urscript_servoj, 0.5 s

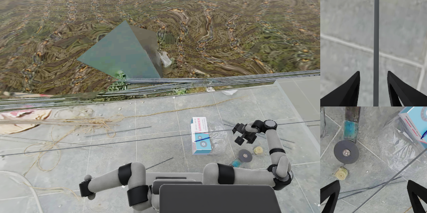R joints -36 87 -30 -88 -18 -58 -70, 380 -453 344, -1 1 -100, 67 75 0, 89. L joints -5 76 -59 -91 12 -12 -16, 212 296 8, 22 -46 -86, -91 -41 -1, 36. Camera -108 50 1405, 57 3 -82, 2 -100 -2
servoj([-0.6286, 1.5121, -0.5193, -1.5415, -0.3088, -1.0073, -1.2215]) # right
rq_move(2) # right
servoj([-0.0788, 1.3201, -1.0259, -1.5923, 0.2131, -0.2154, -0.2819]) # left
rq_move(154) # left

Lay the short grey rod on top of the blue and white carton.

servoj([-0.0742, 1.3183, -1.0252, -1.5850, 0.2022, -0.2335, -0.2872]) # left
rq_move(176) # left
